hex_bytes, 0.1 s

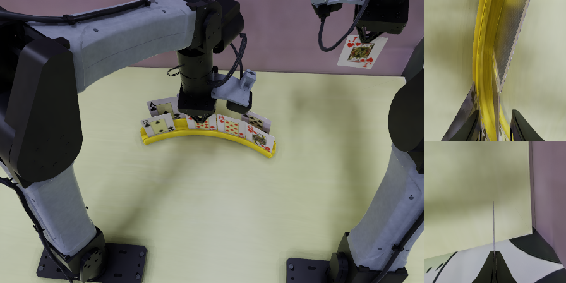R 251 384 400, 13 99 9, 26 -12 96, 0. L -45 521 338, -1 100 -1, -8 -1 -100, 24. Camera 611, -4 89 46, 100 4 0

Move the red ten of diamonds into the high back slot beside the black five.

800800800800800800FFB8017FC7FF800800800BDC
